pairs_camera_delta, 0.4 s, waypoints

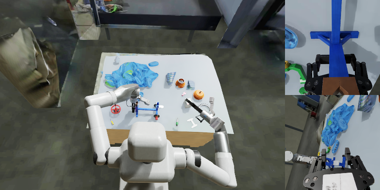R 351 48 1148, -57 -59 57, 51 29 81, 40. L -77 111 1304, -5 51 86, -5 86 -51, 64. Camera 1243, 1 -51 -86

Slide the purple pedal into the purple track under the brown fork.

R: position x=+0 y=+0 z=+0 grip=-1 | L: position x=+0 y=+7 z=+10 rotation rx=-0.1 ry=+0.0 rz=+0.0 grip=-4
